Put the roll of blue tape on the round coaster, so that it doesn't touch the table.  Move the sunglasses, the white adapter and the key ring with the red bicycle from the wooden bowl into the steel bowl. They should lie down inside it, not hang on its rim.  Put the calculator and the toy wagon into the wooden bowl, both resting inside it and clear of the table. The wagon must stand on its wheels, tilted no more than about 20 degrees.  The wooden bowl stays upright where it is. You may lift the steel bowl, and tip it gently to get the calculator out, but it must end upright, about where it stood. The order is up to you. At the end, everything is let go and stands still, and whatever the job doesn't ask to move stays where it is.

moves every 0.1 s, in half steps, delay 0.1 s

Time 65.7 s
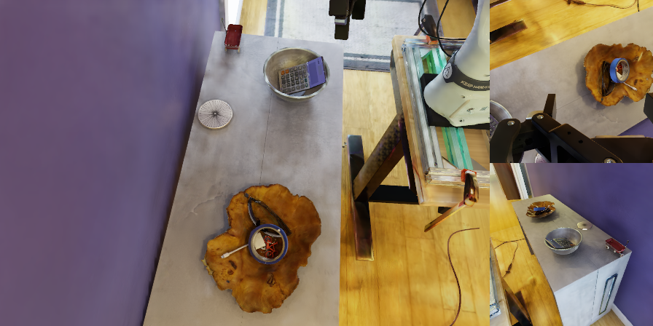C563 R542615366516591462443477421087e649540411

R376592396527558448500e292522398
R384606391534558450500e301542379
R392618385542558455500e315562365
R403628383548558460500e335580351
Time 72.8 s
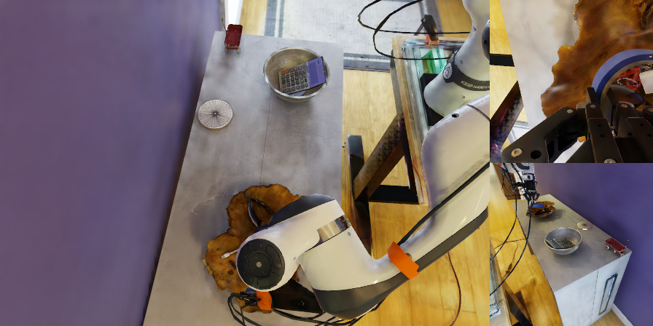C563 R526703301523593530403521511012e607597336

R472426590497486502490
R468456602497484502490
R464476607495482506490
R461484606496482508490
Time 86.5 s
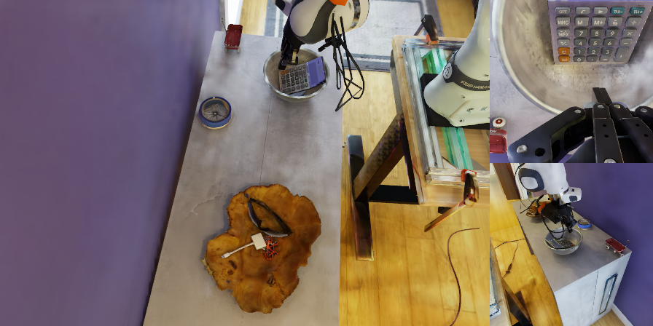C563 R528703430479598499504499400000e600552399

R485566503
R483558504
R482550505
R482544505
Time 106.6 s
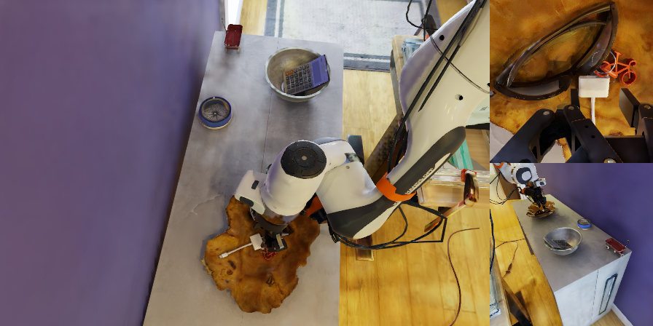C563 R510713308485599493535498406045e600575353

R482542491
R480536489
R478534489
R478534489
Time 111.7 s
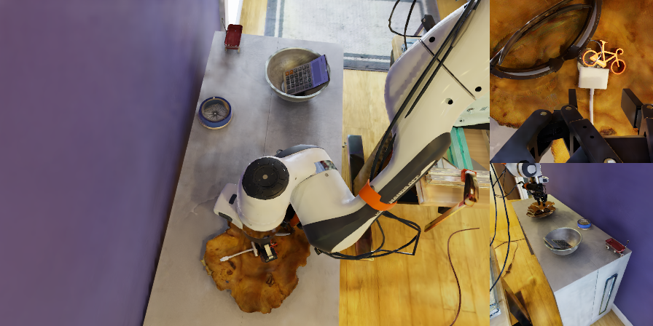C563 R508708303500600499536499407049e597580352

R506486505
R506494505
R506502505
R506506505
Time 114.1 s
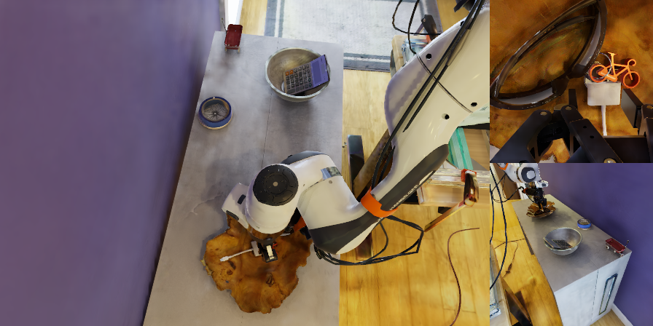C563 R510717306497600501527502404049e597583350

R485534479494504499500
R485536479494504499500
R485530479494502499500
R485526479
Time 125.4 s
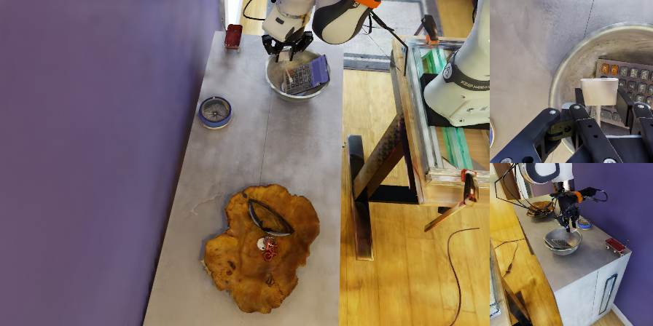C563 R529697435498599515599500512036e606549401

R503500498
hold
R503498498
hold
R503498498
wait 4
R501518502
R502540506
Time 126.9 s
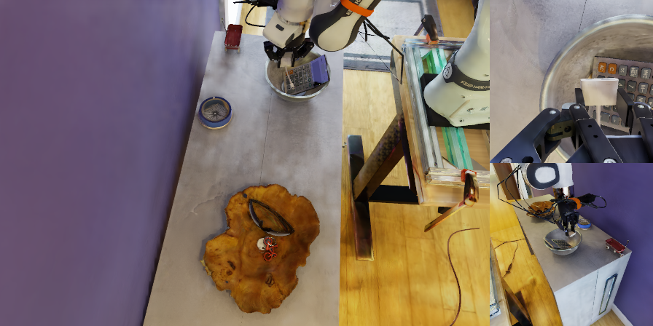C563 R531704435500599514599498510036e601552401

R490546517
R489540515
R489538515
R490534514
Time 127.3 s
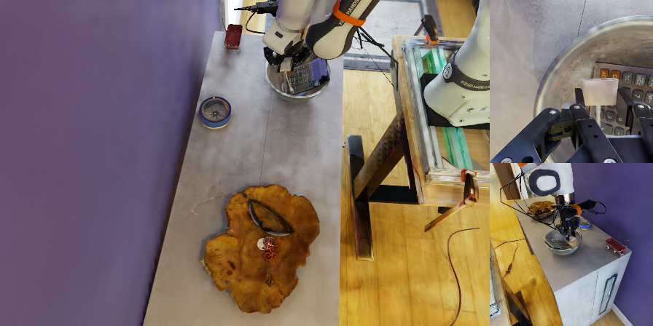C563 R531709436501599514599498510036e596555400

R489532512
R491530511
R491528511
R491528511
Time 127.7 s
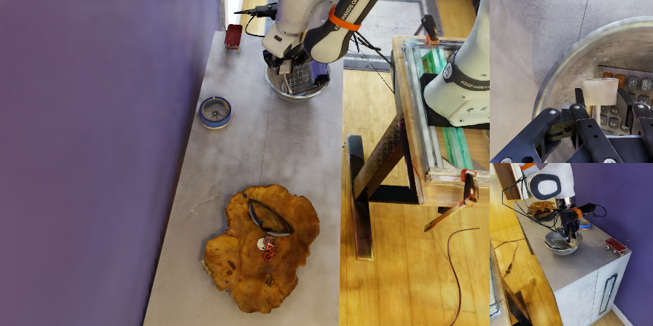C563 R531712436501599514599498510036e593557401

R491522511
R491518511
R491514508502498503514
R491510508502498503510
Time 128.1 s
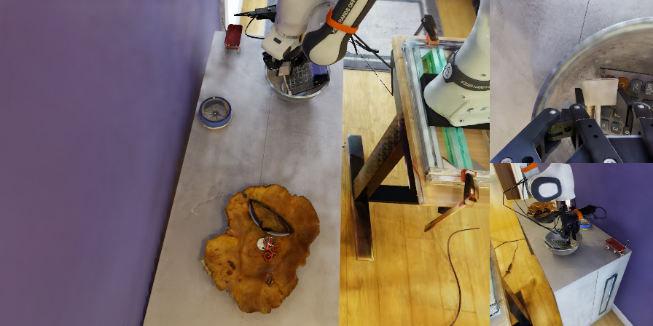C563 R531714437501599514599498510036e592558401

R493510507502498503510
R493510507
R495510506
R496508505
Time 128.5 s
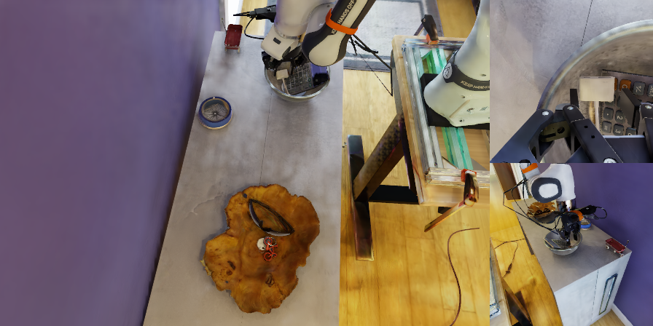C563 R530715437500599515599499510046e591559401

R498504504
hold
hold
hold
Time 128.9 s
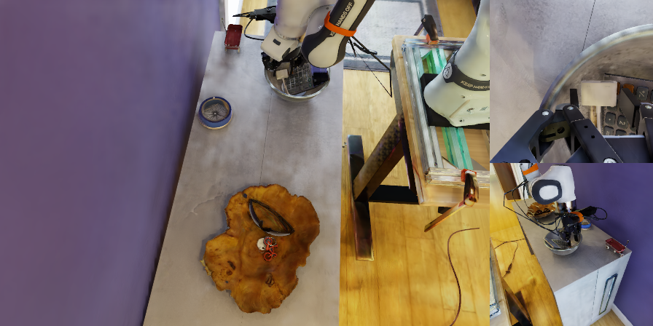C563 R530716438499599515599499511046e591559401

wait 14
R501472494
R503446491
R504408488
R511380485
R514382461
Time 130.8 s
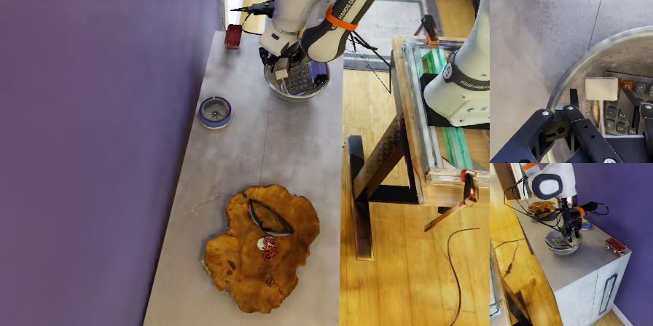C563 R528709438498599515599500512046e595556401

R519398436
R521434413497504499500
R518462403496504498500
R517484404498506497500
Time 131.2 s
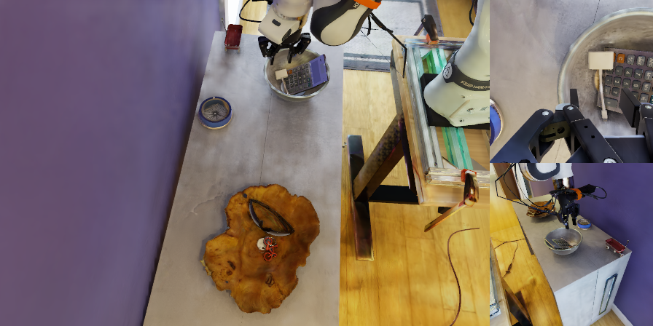C563 R526694429497599513599501513046e607548400

R513496409499506496500
R510502408501506497500
R507502408501504497500
R504502407501504497500
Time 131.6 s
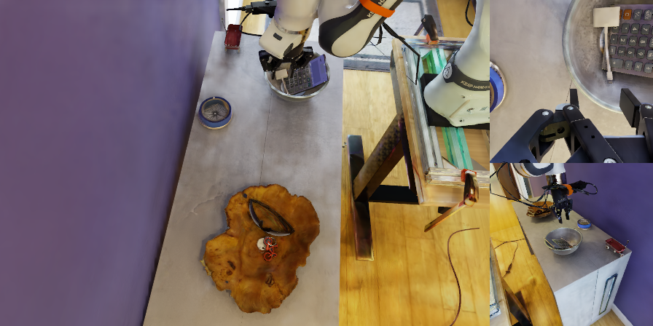C563 R526693414497599511599501512046e610547398

R503500408501506497500
R500500408499506496500
R497498407499506496500
R494498407499508496500
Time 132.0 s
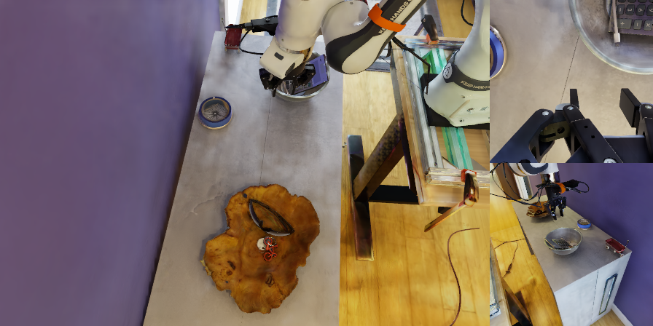C563 R526693399497600509599501513046e611547395

R492500406501508497500
R490504407501508497500
R490508407502508496500
R488512409502508496500
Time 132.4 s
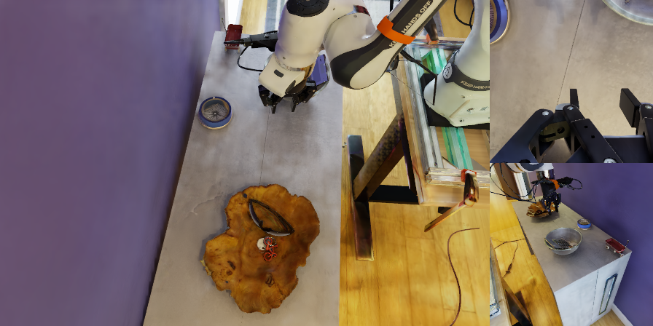C563 R525692385497600507599502512046e611547392

R487514410502508496500
R486516408502506496500
R486518408502506496500
R486518408504508495500
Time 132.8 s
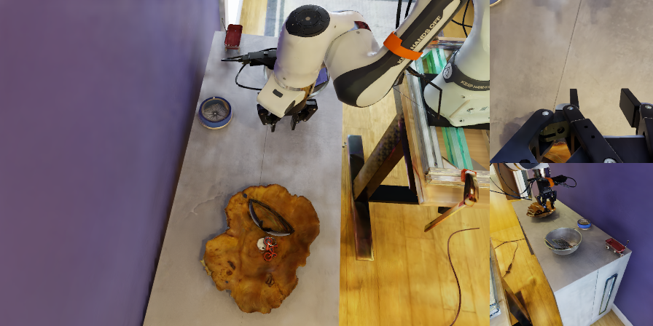C563 R524691368498600505599502512046e610548387

R486518408504508495500
R484520406504508495500
R484520406503508498500
R484520406503506498500
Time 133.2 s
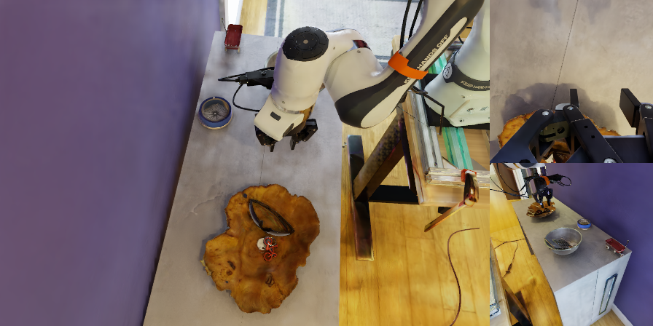C563 R523691354498600503599501511046e609551382

R484520406503506498500
R484520406502506496500
R483520405504508495500
R483522405504508495500
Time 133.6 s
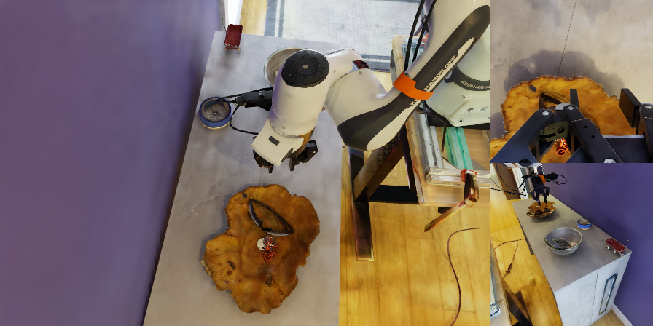C563 R522691341498600501599501512046e607553378

R483524405505508497500
R483524405503508498500
R483524405503508498500
R485524404503506498500
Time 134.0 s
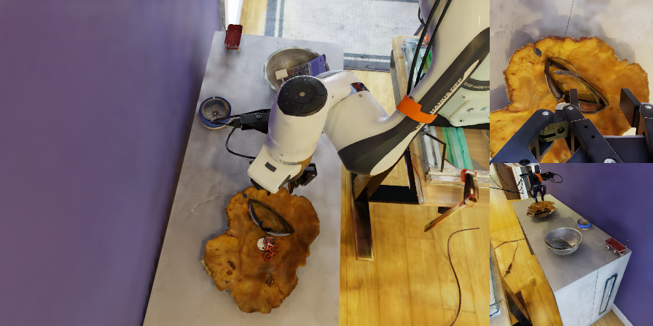C563 R520691327499600500599501511046e605556372

R484524402503506498500
R484526402505506497500
R484530406505508497500
R487530431505508497500
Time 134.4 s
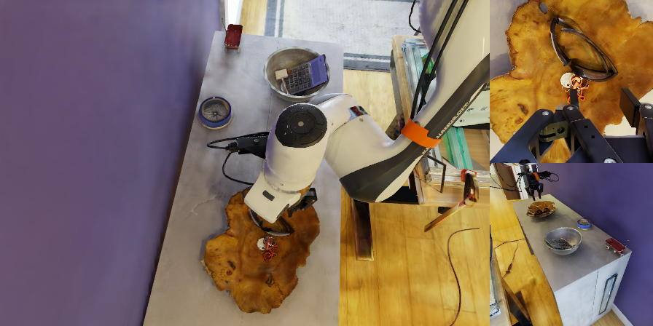C563 R519691311499600498599501511046e603561367

R486540444505508497500
R489548456506506498500
R490550461506506498500
R493550466506506498500
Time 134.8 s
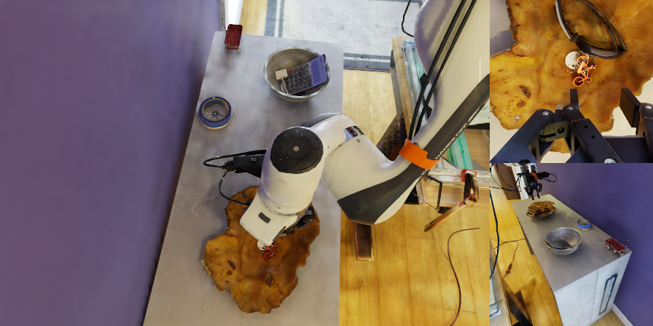C563 R517693303500600497599500510046e601566363

R496542473506506498500
R496540481506506498500
R497540488506506498500
R499542491506506498500
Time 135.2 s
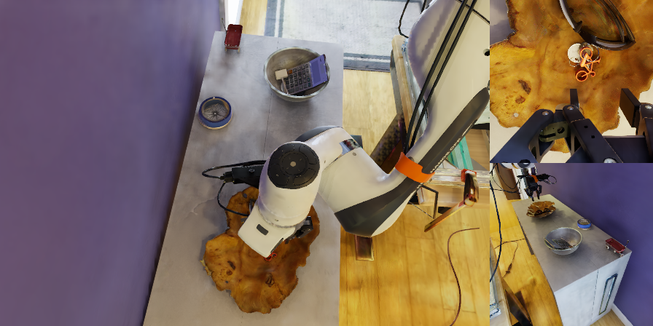C563 R517696301500600497599500510046e600568361

R500542493506506498500
R500544493504506499500
R500542493504506499500
R498536494504506499500
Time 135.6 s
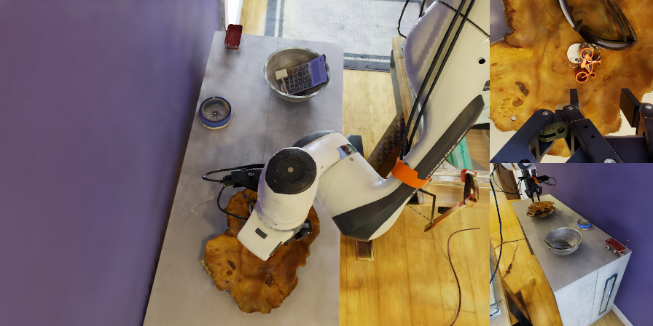C563 R517699300501600498600499510046e599570360

R497532495506506501500
R497528495504506502500
R497526495504506502500
R497524495504506502500
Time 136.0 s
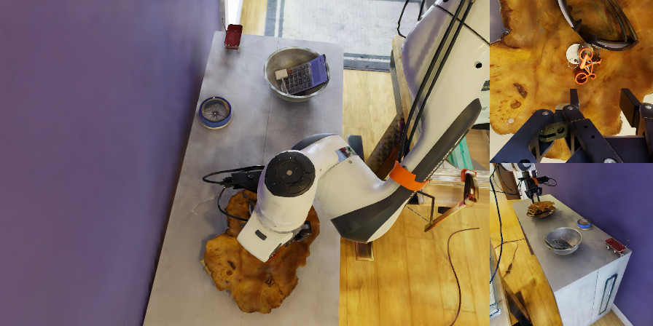C563 R517700300501600498600499510046e598571359

R497524495504506502500
R497522495
R497518495
R494510499
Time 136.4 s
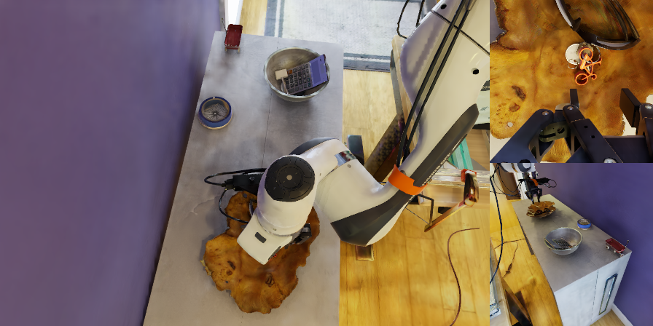C563 R517702299501600498600499508046e598572358

R495502503
R495496506
R497494507
R499494506
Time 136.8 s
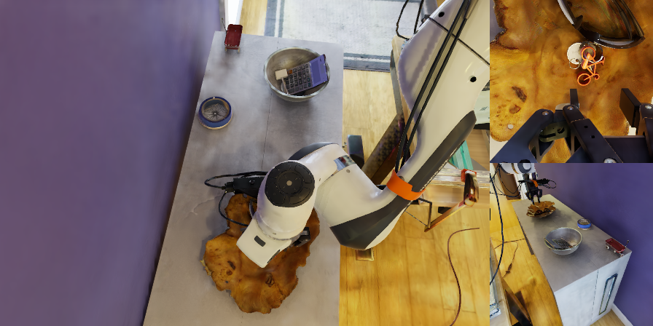C563 R517704299500600499600500507046e598574357

R503496505
R504496502
R504496502
R504496502
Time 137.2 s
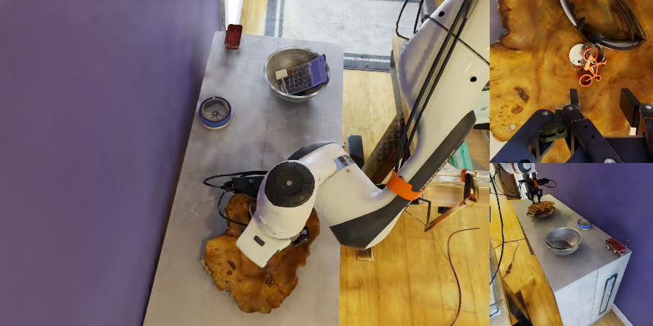C563 R516703299500600499600500507046e598574357

R504496502
R504496502
R502518503501508497500
R501540502501514497500
R501558502501518497500
R499572498499520498500
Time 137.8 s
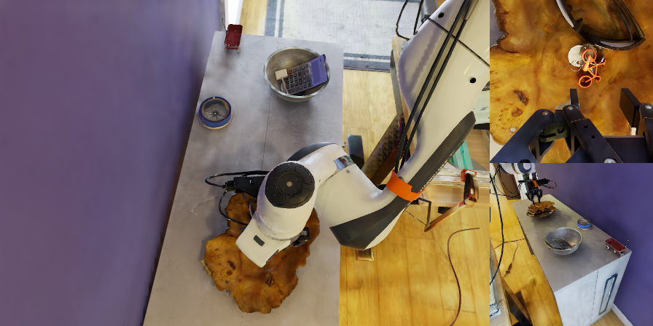C563 R517705300500600500600500504046e597574357

R494568495498516501500
R492562488497514499500
R491552487496508501500
R490544482496506501500
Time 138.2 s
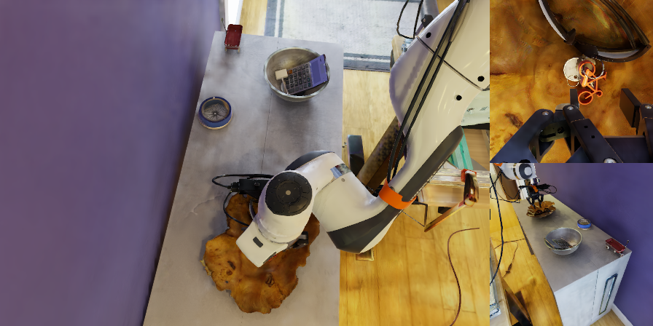C563 R517714301501600502600499496046e596578355

R491534484496504501500
R491532484494504499500
R493532483494502499500
R494532485494502499500
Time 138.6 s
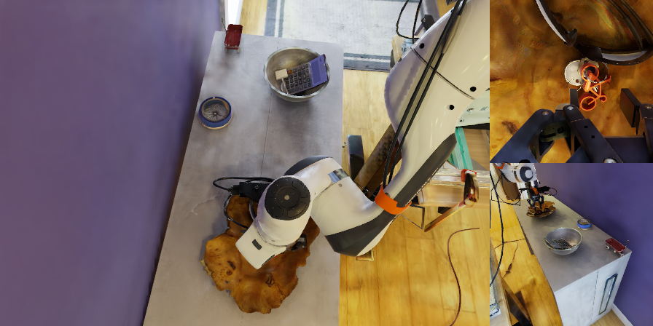C563 R517716301500600502600500496046e595580354

R494530485
R494530485494502499500
R494530485494502499500
R494526485494502499500
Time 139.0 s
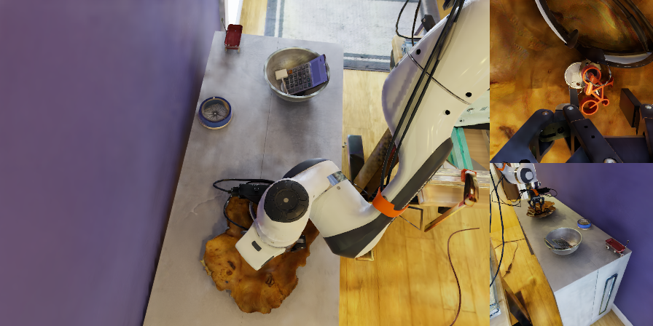C563 R517719301500600502600500496046e594582353

R494522485494502499500
R494518485494502499500
R494516485494502499500
R497514488494502499460
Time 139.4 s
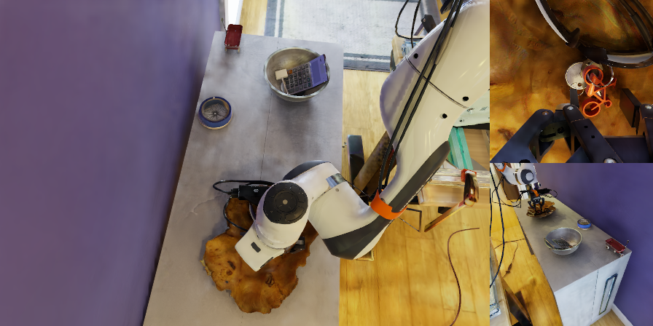C563 R516720300500600502600500495046e594583353

R499510491494500499460
R499506496497498499460
R499502498499498498468
R500502500499498498469
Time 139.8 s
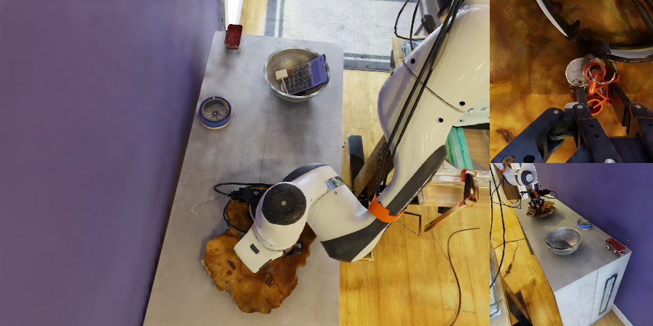C563 R516721299500600500600500494032e593585352

R500502500499498498469
hold
hold
hold
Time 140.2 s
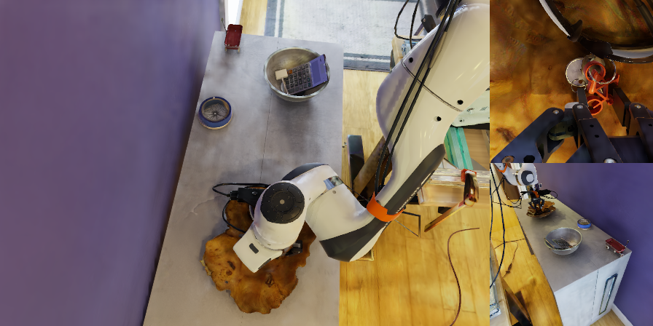C563 R516721299501600499600499494032e593585352

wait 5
R501488494
R501472487
R500450483
R500430483
R503394491
